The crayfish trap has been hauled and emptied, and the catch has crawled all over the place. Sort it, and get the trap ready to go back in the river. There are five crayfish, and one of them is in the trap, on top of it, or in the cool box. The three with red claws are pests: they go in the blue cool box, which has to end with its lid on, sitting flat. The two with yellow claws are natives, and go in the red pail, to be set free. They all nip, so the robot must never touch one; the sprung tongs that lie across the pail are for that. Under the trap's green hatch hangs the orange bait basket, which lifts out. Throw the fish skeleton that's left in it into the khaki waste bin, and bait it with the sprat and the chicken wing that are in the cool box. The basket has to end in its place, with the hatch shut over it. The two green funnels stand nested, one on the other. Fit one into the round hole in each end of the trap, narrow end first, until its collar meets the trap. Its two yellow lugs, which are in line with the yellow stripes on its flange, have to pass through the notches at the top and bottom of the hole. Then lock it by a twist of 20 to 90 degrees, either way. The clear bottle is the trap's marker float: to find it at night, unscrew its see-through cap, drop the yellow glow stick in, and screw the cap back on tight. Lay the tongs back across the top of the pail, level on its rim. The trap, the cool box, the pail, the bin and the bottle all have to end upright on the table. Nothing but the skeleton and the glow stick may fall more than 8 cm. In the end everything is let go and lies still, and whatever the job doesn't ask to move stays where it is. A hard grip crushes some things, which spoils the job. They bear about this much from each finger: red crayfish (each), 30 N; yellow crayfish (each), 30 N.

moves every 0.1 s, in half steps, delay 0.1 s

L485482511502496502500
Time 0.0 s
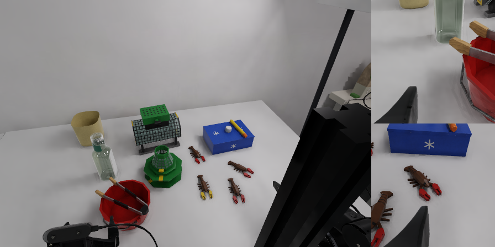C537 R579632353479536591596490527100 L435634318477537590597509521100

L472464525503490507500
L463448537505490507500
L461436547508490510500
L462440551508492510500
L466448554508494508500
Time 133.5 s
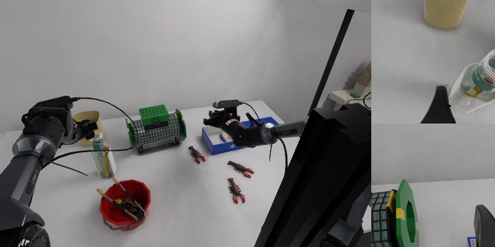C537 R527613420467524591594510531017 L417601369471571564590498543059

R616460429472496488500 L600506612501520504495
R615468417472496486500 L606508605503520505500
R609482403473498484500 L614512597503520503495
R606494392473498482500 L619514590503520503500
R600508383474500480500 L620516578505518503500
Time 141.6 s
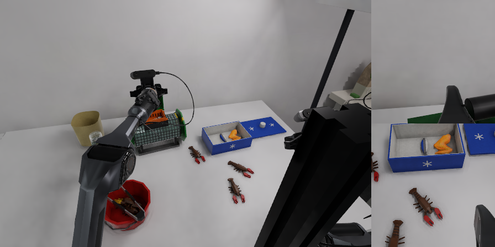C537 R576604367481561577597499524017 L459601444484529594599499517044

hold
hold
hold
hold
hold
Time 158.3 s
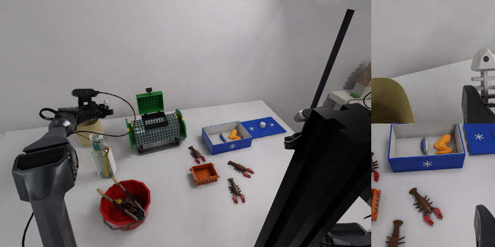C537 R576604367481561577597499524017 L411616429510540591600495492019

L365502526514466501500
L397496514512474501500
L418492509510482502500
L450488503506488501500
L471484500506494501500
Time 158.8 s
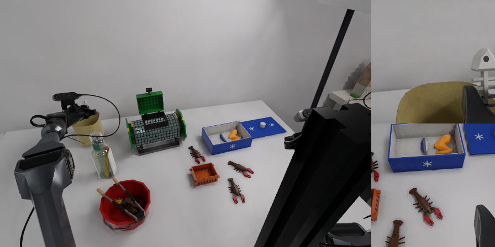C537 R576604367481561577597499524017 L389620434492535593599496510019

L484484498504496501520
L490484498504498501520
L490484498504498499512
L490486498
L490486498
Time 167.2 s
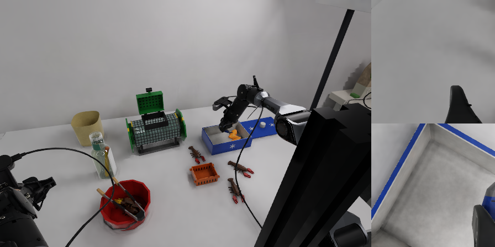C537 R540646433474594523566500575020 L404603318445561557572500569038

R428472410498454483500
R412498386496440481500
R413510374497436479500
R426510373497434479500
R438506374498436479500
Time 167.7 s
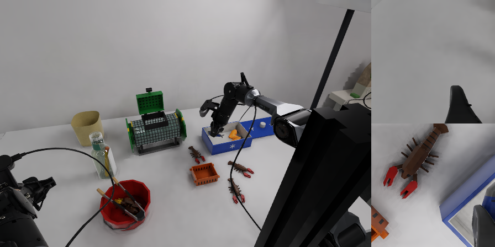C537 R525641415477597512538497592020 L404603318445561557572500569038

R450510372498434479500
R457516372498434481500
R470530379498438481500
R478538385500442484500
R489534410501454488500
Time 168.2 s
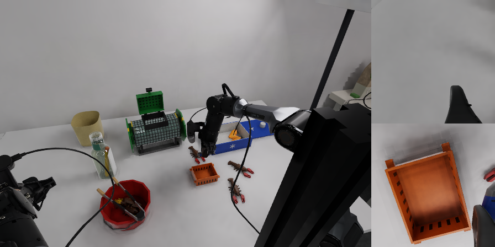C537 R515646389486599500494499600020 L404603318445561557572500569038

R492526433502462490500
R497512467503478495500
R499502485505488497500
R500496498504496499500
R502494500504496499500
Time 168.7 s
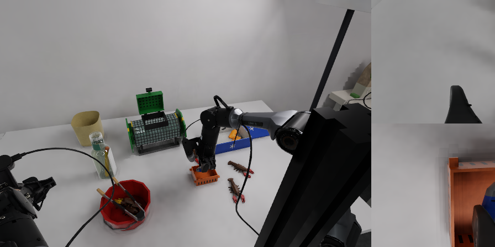C537 R513651378491599496476501597020 L404603318445561557572500569038

R502494500
R502494498
R502496498
hold
hold
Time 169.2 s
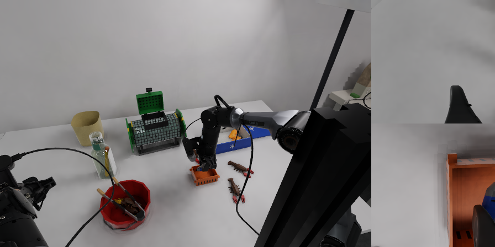C537 R514650378491600498475500597020 L404603318445561557572500569038

hold
hold
R498520502
R498538502502498500500
R498548502
R500554502
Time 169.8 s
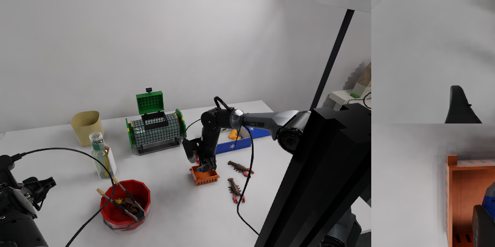C537 R513652378490600499474498596020 L404603318445561557572500569038

R496552499
R494546499
R495534497
R498524498
R501516496497502497514
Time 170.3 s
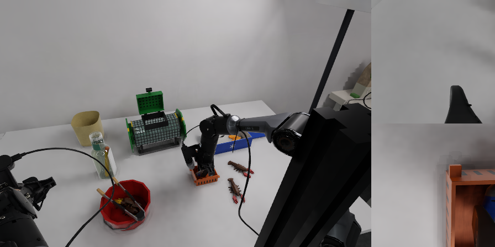C537 R512658379490600500473497596020 L404603318445561557572500569038

R503514497497502497509
R503514497
R502514498
R502512498
R500508498
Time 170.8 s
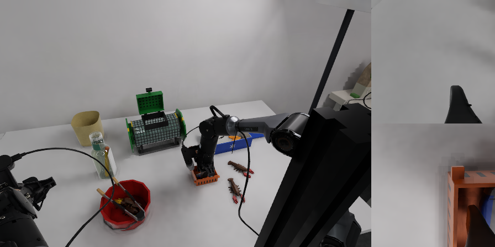C537 R513660378491600499473498596029 L404603318445561557572500569038

hold
hold
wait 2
R500468500
R500436500
R506404510502510502500
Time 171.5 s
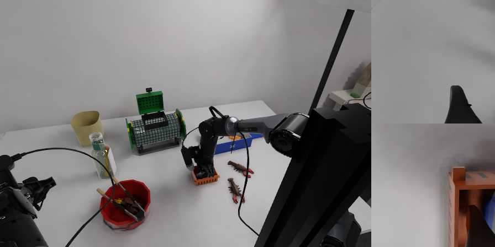C537 R513659378491600499473499596029 L404603318445561557572500569038

R510380521503522503500
R523400546505546505500
R536428567505566505500
R546452580507578506506
R549460585507582508506
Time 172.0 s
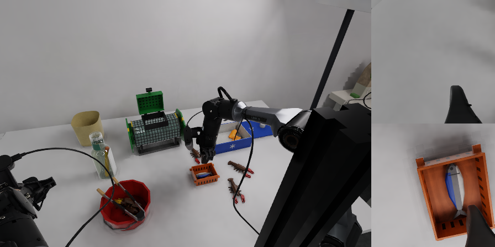C537 R515643386489599503499497600030 L404603318445561557572500569038

R550468581507582508505
R550474579507584508500
R551486575507584508500
R551494575505584507500
R551500573507584508500
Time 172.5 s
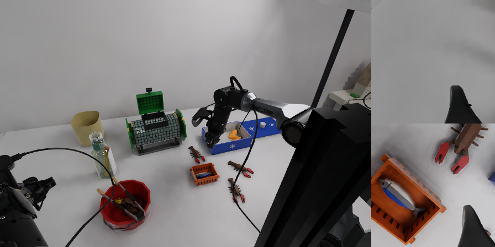C537 R524638400490599513554495584036 L404603318445561557572500569038

R549502574508584508500
R550504572510584508500
R550504572510584508500
R553504573512582509500
R556504572512582511500
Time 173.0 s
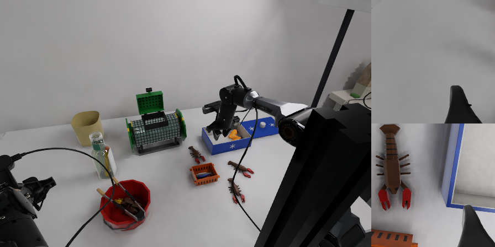C537 R534641413497598521592495540036 L404603318445561557572500569038

R558504570514582511500
R559502568515582514500
R559502566517582514500
R561500567519582515500
R562500563519580515500
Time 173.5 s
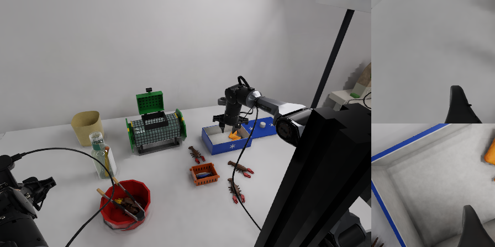C537 R545643425504596528598501483036 L404603318445561557572500569038

R564500561519578515500
R556498551517566514500
R550498544516556512500
R537496535512540509500
R528494529511528506500
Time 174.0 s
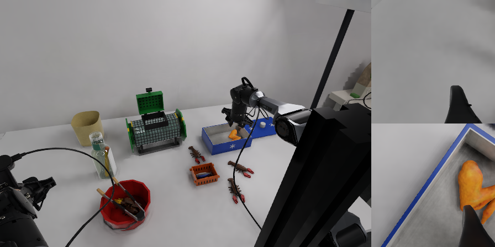C537 R555645433511594533579512439036 L404603318445561557572500569038

R518492520507516504500
R513492513506508501500
R510492510
R508492508
R508492508
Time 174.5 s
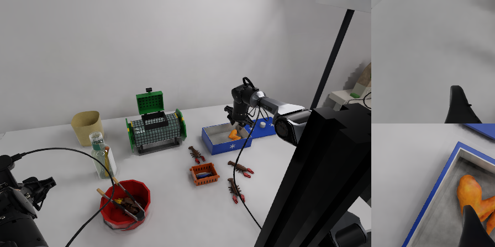C537 R557645435512593534572515432036 L404603318445561557572500569038

R508494508
R508494508
R505494505
R502496502
R500496502
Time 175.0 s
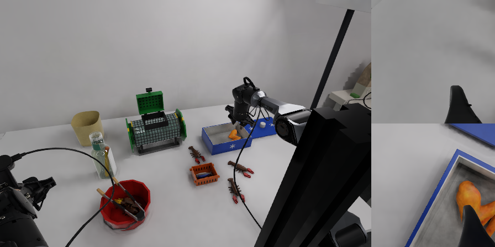C537 R558645436513593535572515432036 L404603318445561557572500569038

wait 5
R498524510500494500500
R498550518500490500500
R497568524500488500500
R497576522498490500500
R495572515496494499500
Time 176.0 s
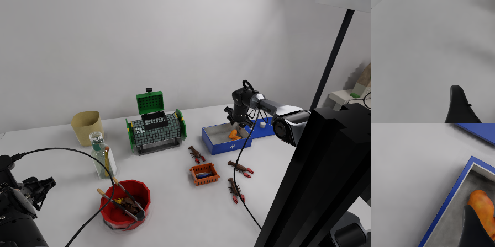C537 R557650440511592538574517435036 L404603318445561557572500569038

R494564511
R494540507
R495520505
R496508501
R496506501
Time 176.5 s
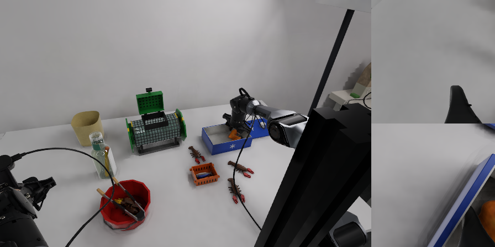C537 R557658442511592536575516436036 L404603318445561557572500569038

R498506500500498500495
R498506500500498500495
R498506498498498500490
R499508496498498500490
R499506496498498500490
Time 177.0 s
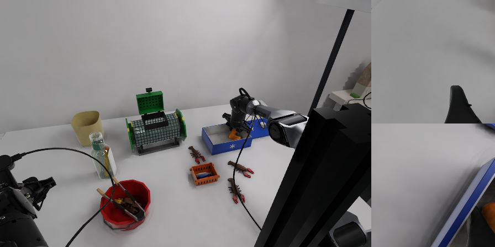C537 R557658442511592537576517437027 L404603318445561557572500569038

R499506496498500500490
R499506496498500500495
R499506496498500500495
R499504496498500500495
R499504496498500500505
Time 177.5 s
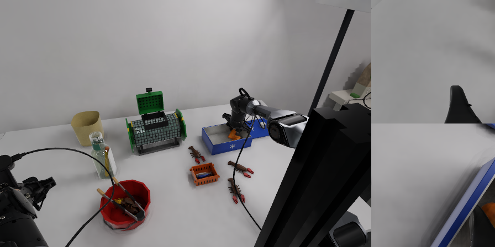C537 R557658442511592537576517437025 L404603318445561557572500569038

R499504496
R499504496
R500504498
R500504498
R500504498
R500504498
R500504498
R500504498
R500504498
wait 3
R498478491
R497456487
R497422487
R498390491
R490364500507496504500
R483354502511490505500
R456392488509470504500
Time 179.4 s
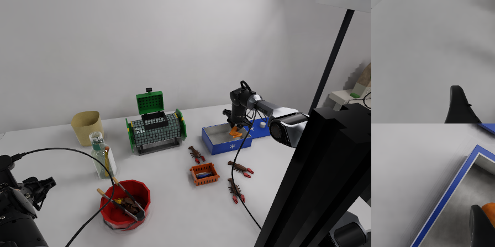C537 R556649439512594532577511437025 L404603318445561557572500569038

R430430472507452504500
R414458461507440504500
R405470456507434504500
R408468455511434505500
R412464454515434505500
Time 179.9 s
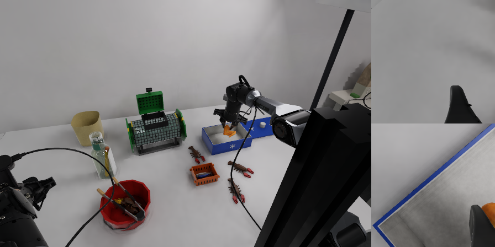C537 R543643430500595531594510468025 L404603318445561557572500569038

R417464449517436506500
R418464447517436506500
R421464442519436506500
R424464436521436509500
R429464433523436509500
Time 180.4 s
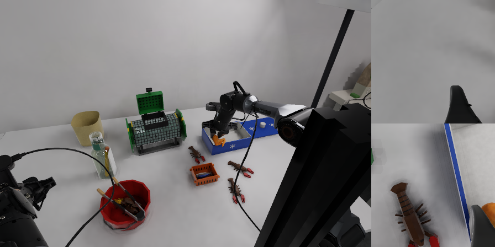C537 R527645415485595529598511514025 L404603318445561557572500569038

R432464430525436510500
R438464427527438508500
R443464424527438508500
R449466423529440508500
R454468420531440509500
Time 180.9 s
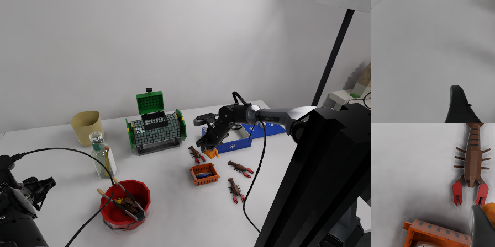C537 R516645397471592526581510558025 L404603318445561557572500569038

R465470425531444509500
R472470430533450507500
R478470450529462508500
R483468467525472510500
R486466491518484510500
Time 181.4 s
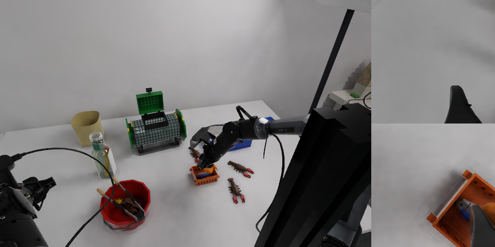C537 R512647379461589524553501584025 L404603318445561557572500569038

R490464506514494509500
R491464514512500509500
R493464515510502508500
R493464515510504508500
R493464515510504508500
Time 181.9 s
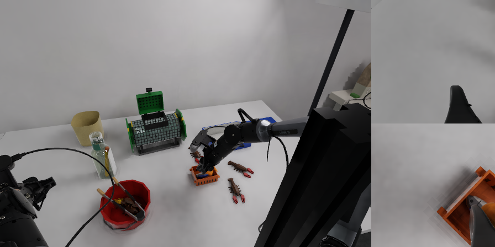C537 R511646377458588524548499588025 L404603318445561557572500569038

R493472513508504508500
R496484509505502505500
R499492506
R500496502
hold
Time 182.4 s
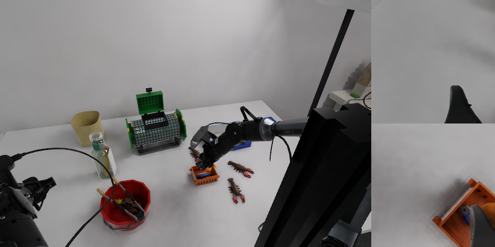C537 R510643379456585528549497587025 L404603318445561557572500569038

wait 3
R502516502
R505532505
R505544505
R505554503
R506554499
R506550499
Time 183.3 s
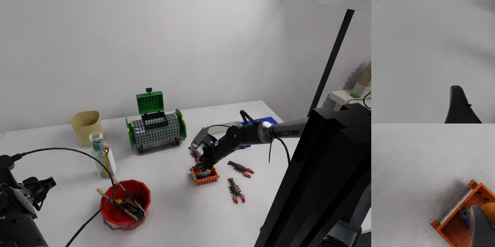C537 R510646379454584529549497587025 L404603318445561557572500569038

R504536499
R504526499
R504520499497500497514
R507520497497500495509
R507520497
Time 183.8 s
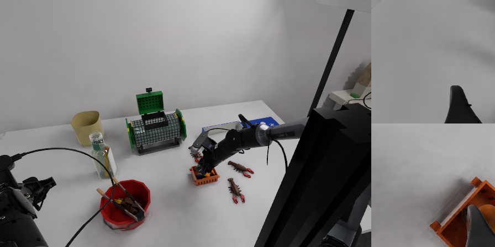C537 R510650380454584529549497587032 L404603318445561557572500569038

R506516499
R504510499
R504506499
hold
hold
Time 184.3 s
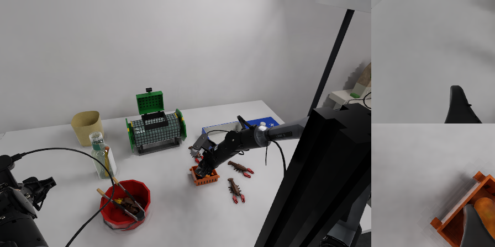C537 R510652379455585528549497587034 L404603318445561557572500569038

hold
hold
R498470500 L508510530496504491506
R500442500 L513520560490510479506
R506406501500502502500 L528530596483512474512
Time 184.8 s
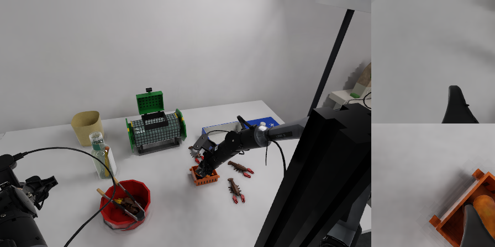C537 R511651379456586527549497587034 L405604321448564557573498568042

R511380505501504504500 L538532617479514477510
R546376512504514509500 L557536629479512483513
R578382517506524510500 L568538630480512489509
R607392517510532512500 L585536625484510497511
R621406508510536512500 L594536621487510501508
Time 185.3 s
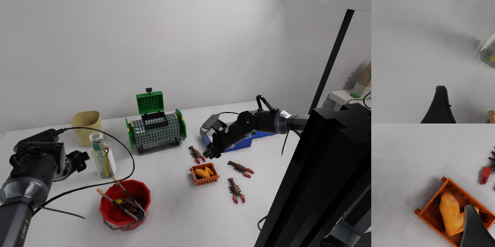C537 R519630383456583534558497582034 L416614345466579550580496560061

R630416496510540512500 L606532612492510507510
R632422486512540513500 L614530603496510509507
R633426474513542513500 L625530591502512511509
R633432464515542514500 L631530582506512511507
R630442451515546514500 L638528571510512510509
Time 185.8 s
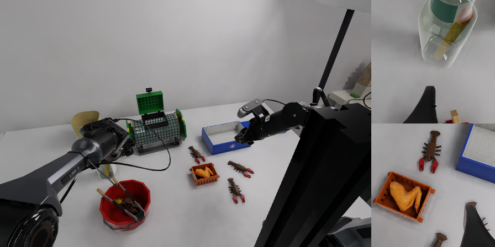C537 R547614382462575554580497560034 L440623367468581549585503552076

R628448440517546514500 L642528562512512511506
R612462437516544512500 L647528549514514509508
R596472437516540512500 L651526540516516510506
R567482445512530509500 L654526526519516508508
R549488455510524508500 L656526516520516504505
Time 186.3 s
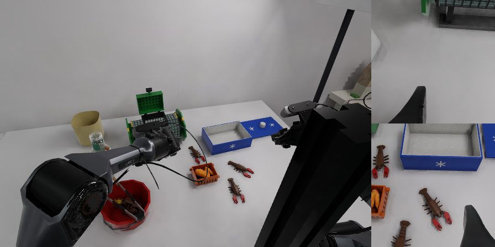C537 R572605372478565573595497531034 L471631377470576558591504542089

R523494470505512505500 L653524505520516502507
R506496483503506505500 L648522498522516501505
R496494491 L625516493520514500505
R495496493 L603512490518512500500
R495494495 L574504492514510501500
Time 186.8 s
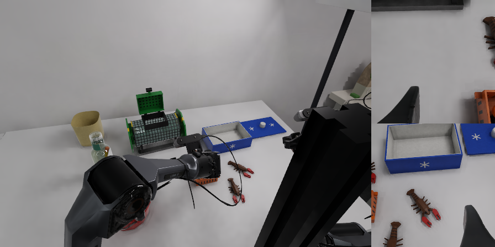C537 R577604368483561577598499522034 L501639376478569569595501530098

R495494495 L555500494512506501500
R495496495 L531494499508504500500
R498498498 L514490503506500501500
L505488505
L503488505
